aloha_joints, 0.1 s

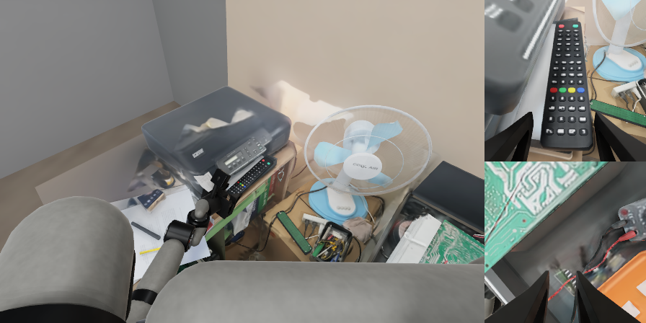R joints 44 15 75 -107 -14 16 -82, 129 -565 148, 50 4 -87, 10 -100 1, 24. L joints 20 20 -9 -102 -2 4 -28, 516 81 137, 73 -58 -37, -63 -78 -1, 54. Torso joints 640. Base. Camera 58 59 769, 68 -1 -73, 1 -100 2
[0.352, 0.345, -0.164, -1.774, -0.043, 0.063, -0.486, 0.59, 0.776, 0.264, 1.305, -1.873, -0.248, 0.273, -1.438, 0.26, 0.640, 0.000, 0.000, 0.000]

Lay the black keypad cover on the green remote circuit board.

[0.344, 0.341, -0.168, -1.772, -0.048, 0.066, -0.486, 0.60, 0.776, 0.264, 1.305, -1.873, -0.248, 0.273, -1.438, 0.27, 0.640, 0.000, 0.000, 0.000]
